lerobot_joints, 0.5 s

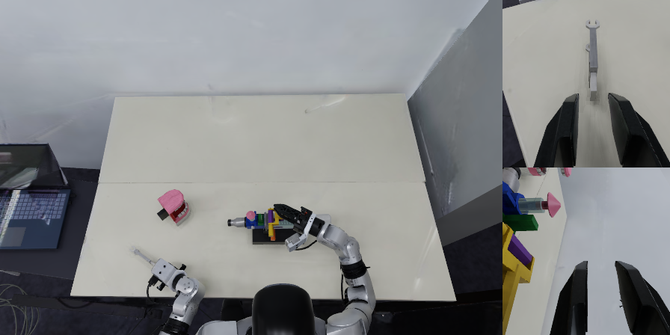R joints -32 -29 6 -7 -37 -37 33, 329 -13 216, 50 86 -7, 0 9 100, 22. L joints 18 50 -2 -32 -72 4 77, 204 347 51, 49 71 -51, 83 -56 2, 23. Camera -9 57 1138, 45 0 -89, -2 -100 -1
{"right_j1.pos": -31.9, "right_j2.pos": -28.8, "right_j3.pos": 5.8, "right_j4.pos": -6.8, "right_j5.pos": -37.0, "right_j6.pos": -36.6, "right_j7.pos": 33.3, "right_grip.pos": 26, "left_j1.pos": 18.2, "left_j2.pos": 50.4, "left_j3.pos": -1.7, "left_j4.pos": -31.6, "left_j5.pos": -72.0, "left_j6.pos": 4.1, "left_j7.pos": 77.4, "left_grip.pos": 29}

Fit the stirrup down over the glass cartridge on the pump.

{"right_j1.pos": -31.9, "right_j2.pos": -28.8, "right_j3.pos": 5.8, "right_j4.pos": -6.8, "right_j5.pos": -37.0, "right_j6.pos": -36.6, "right_j7.pos": 33.3, "right_grip.pos": 26, "left_j1.pos": 14.9, "left_j2.pos": 48.7, "left_j3.pos": -3.1, "left_j4.pos": -21.9, "left_j5.pos": -70.1, "left_j6.pos": 2.9, "left_j7.pos": 70.6, "left_grip.pos": 28}
